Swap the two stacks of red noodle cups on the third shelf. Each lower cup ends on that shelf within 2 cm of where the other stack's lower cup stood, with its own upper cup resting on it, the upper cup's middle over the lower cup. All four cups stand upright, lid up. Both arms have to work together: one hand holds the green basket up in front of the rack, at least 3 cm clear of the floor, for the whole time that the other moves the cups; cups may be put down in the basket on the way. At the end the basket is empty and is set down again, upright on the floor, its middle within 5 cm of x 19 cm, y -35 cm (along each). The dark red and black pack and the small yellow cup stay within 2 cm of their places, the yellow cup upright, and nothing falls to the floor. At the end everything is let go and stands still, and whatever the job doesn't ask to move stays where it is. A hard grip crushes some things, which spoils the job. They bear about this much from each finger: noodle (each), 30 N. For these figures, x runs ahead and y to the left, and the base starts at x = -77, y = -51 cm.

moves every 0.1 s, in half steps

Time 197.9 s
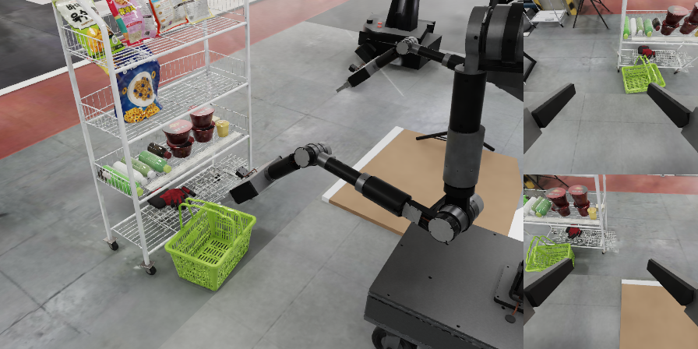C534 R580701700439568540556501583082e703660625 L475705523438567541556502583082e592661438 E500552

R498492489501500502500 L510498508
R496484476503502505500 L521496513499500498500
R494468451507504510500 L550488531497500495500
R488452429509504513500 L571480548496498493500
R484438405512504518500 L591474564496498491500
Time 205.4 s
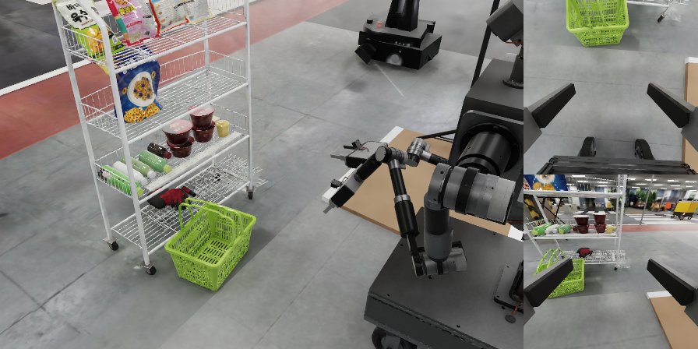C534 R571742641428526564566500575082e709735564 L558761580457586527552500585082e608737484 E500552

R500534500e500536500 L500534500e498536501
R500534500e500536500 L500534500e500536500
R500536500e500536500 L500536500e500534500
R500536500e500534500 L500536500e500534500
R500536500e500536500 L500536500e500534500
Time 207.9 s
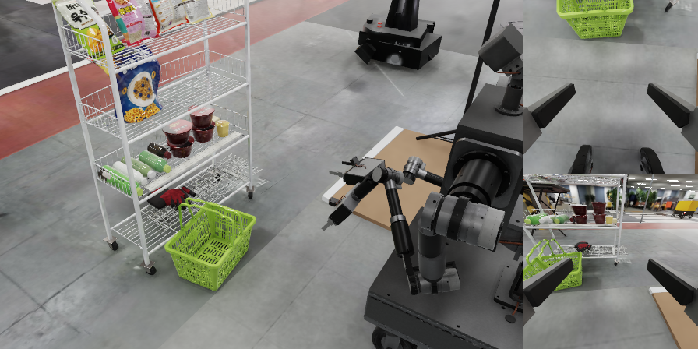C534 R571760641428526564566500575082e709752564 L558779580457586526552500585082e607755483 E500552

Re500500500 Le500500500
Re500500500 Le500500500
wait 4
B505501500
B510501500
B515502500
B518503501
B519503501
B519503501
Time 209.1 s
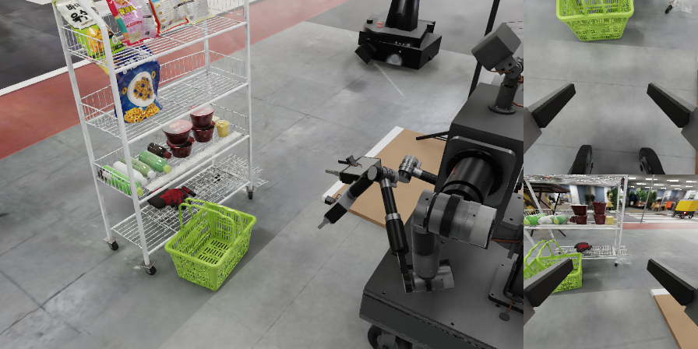C534 R567760644428526564566500575082e706752566 L554779582457586526552500585082e604755485 E500552

B519503501
B519504501
B519504501
B519504501
B519504501
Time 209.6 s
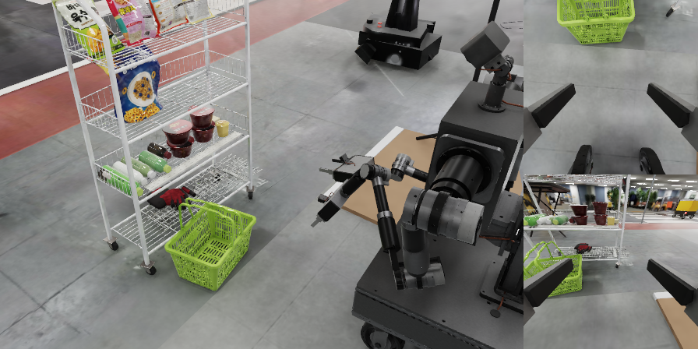C534 R562760646428526564566500575082e700752569 L548779585457586526552500585082e598755488 E500552

B519503502
B519503501
B520503501
B520504502
B520504502
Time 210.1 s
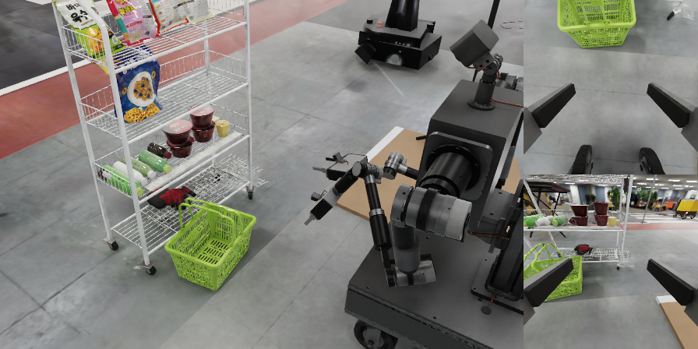C534 R555760649428526564566500575082e694752572 L542779588457586526552500586082e593755491 E500552

B519504502
B519503501
B519503501
B519503501
B519504501
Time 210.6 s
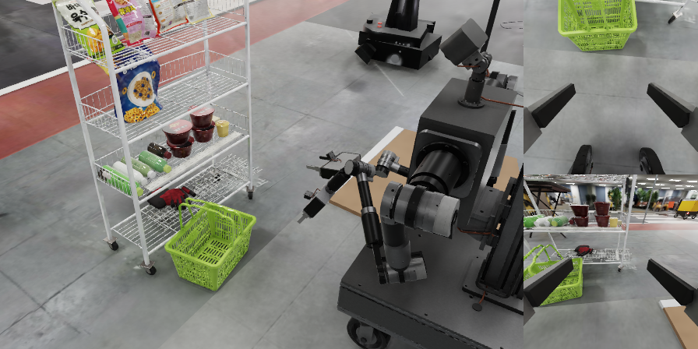C534 R549760651427526564566500575082e688752575 L536779590457586526551500586082e587755494 E500552

B519504501
B519504501
B519504501
B519503501
B520503502
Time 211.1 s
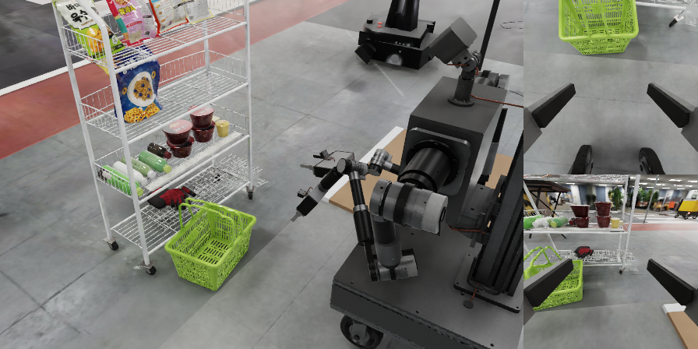C534 R544760654427526563566500575082e683752578 L531779592457586526551500586082e582755496 E500552

B520503502
B520503502
B519504501
B519504501
B519504501
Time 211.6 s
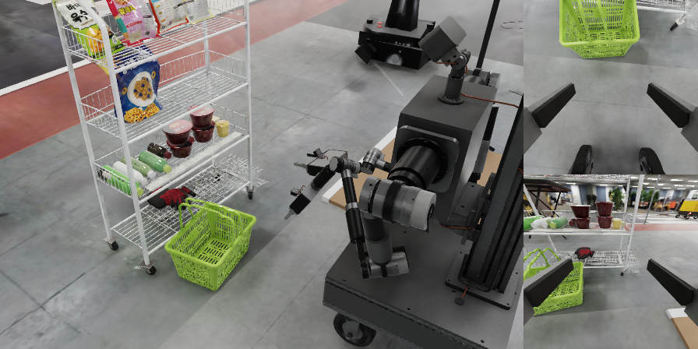C534 R537760656427526563565500576082e677752581 L524779595457586526551500586082e576755499 E500552

B519504501
B519503501
B519503501
B519503502
B520504502
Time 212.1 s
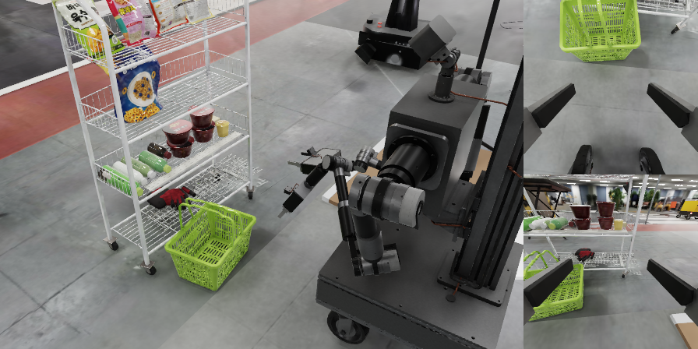C534 R531760659427526563565500576082e671752584 L519779598457586526551500586082e570755502 E500552

B520504502
B520504501
B519503501
B519503501
B519503501
